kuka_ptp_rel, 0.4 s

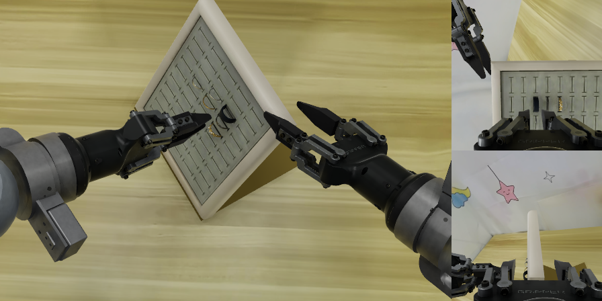R joints -75 45 2 132 69 -27 15, 394 -11 218, 63 68 -37, 48 -72 -51, 51. L joints 87 -35 -23 -126 43 -20 30, 388 88 177, 48 -72 -50, -29 41 -87, 16. Camera 97 40 1000, 30 2 -95, 6 -100 0

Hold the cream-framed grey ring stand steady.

R: PTP_REL {A1 3.85, A2 1.47, A3 -4.29, A4 -2.68, A5 -0.69, A6 1.82, A7 0.65}
R: GRIP(50.1)
L: PTP_REL {A1 -1.96, A2 -1.25, A3 2.00, A4 0.78, A5 0.87, A6 0.16, A7 0.63}
